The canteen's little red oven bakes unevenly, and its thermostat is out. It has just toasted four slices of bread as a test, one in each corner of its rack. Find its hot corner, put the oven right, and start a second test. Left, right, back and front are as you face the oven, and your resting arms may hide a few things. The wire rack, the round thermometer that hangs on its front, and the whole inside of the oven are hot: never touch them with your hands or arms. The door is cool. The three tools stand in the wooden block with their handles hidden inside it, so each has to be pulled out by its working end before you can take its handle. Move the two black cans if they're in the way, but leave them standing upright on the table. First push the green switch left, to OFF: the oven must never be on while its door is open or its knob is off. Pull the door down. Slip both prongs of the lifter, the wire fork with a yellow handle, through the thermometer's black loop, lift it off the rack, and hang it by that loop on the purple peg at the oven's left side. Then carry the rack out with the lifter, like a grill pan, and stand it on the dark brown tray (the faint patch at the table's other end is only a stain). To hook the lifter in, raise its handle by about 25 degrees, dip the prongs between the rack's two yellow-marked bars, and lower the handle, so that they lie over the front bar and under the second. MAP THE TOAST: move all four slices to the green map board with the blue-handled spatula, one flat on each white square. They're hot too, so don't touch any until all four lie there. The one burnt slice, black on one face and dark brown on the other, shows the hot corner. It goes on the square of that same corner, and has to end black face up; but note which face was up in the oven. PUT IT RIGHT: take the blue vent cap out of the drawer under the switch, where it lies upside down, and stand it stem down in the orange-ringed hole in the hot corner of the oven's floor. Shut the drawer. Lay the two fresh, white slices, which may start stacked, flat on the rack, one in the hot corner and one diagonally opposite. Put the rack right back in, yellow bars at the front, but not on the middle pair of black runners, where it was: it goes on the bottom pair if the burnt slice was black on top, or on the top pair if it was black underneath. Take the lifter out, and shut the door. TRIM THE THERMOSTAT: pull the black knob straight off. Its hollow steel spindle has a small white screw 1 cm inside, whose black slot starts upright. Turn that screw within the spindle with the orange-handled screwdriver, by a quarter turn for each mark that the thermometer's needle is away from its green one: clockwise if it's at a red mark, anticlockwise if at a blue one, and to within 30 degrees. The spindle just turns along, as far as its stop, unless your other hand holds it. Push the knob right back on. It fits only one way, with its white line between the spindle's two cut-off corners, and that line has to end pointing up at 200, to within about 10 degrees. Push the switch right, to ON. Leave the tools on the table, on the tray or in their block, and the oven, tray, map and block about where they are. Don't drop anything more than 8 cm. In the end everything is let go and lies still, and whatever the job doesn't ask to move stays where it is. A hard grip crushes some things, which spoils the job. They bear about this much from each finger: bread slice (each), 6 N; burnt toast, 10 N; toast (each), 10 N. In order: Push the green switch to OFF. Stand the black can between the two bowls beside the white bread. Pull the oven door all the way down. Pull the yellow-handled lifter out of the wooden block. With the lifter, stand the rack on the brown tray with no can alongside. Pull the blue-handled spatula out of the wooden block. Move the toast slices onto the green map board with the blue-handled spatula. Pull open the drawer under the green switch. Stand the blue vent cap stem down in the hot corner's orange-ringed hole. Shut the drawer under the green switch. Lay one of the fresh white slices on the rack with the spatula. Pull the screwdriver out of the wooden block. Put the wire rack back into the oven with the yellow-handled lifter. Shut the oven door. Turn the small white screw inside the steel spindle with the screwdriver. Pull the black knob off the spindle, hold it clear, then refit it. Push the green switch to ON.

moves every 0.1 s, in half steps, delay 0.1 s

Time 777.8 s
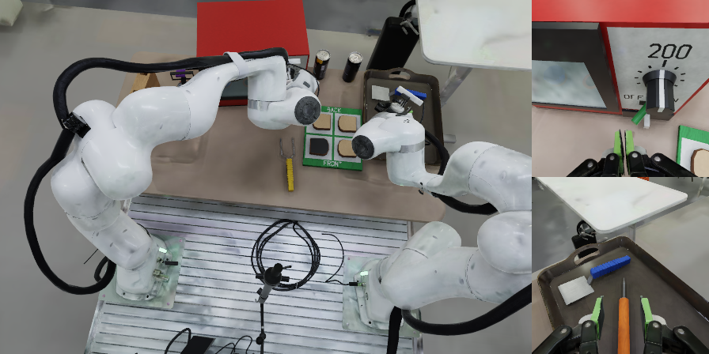C567 R620755421559547565574500433044e626660290 L514755430481574565596500528000e427664336

L485538508504492502500
L485534526502494500500
L488548538
L495546543
L495534543
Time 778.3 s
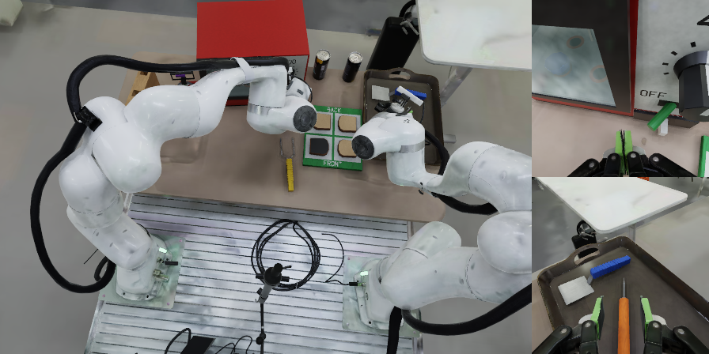C567 R620755421559547565574500433044e626660290 L510766436478573565595500532000e430667341

L494534541
L515522527
L536508512
L547496503
L542498501
